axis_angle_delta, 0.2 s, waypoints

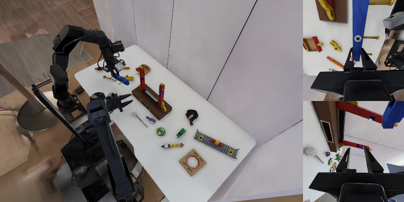R 290 27 135, 97 -23 -2, 8 26 96, 43. L 321 213 158, 2 -24 -97, -100 -9 0, 23. Camera 30 -471 900, 37 43 -82, 76 -65 0

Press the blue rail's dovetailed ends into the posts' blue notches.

right position: 0.3 5.0 1.0; rotation: 0.70 -0.25 0.67 0.9; gripper: 4.2
left position: 0.0 0.0 0.1; rotation: 0.52 -0.84 0.18 0.7; gripper: 0.0
